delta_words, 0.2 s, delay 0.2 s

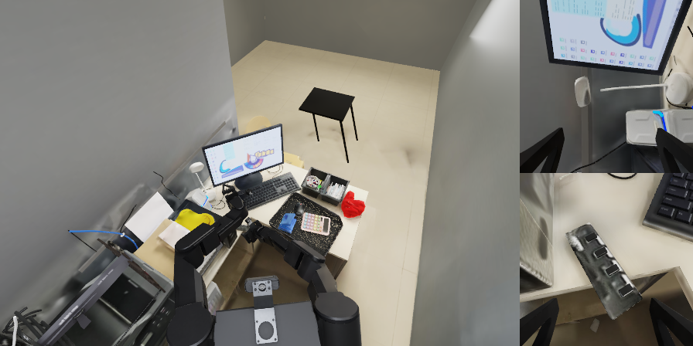R -112 1284 685, -62 61 50, 64 1 77, 79. L -210 1045 787, -52 18 84, 17 98 -11, 81. Camera 1316, -2 75 66, 100 3 0

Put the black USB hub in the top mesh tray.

R left 10 down 15 away 14 ccw 1 tipright 1 close 6 L right 0 open 2
